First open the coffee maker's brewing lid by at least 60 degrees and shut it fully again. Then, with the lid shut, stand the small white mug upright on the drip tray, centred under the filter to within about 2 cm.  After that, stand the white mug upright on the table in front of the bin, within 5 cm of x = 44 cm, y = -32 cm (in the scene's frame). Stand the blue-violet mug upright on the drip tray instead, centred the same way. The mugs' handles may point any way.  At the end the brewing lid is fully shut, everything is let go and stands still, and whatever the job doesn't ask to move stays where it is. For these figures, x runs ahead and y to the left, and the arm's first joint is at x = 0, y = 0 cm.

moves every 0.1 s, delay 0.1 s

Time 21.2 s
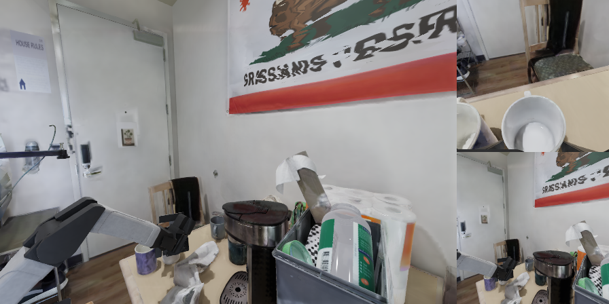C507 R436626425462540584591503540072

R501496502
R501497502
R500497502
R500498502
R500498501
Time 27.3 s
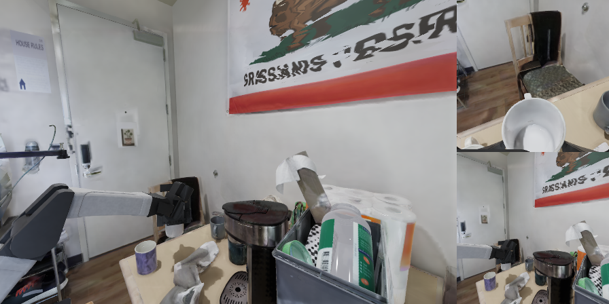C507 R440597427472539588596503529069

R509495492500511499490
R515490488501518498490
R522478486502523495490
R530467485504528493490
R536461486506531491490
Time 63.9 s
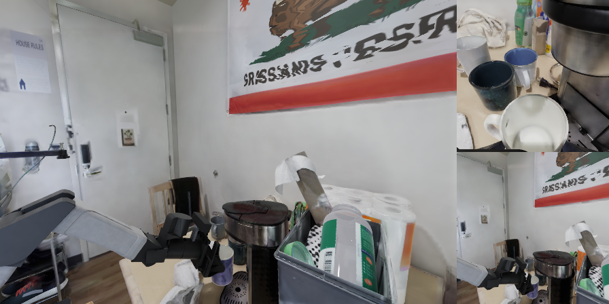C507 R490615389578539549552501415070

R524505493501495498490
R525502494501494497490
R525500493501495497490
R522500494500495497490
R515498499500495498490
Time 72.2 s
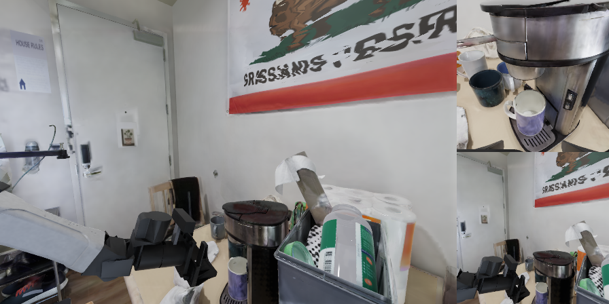C507 R484598367578532554557500418073

done
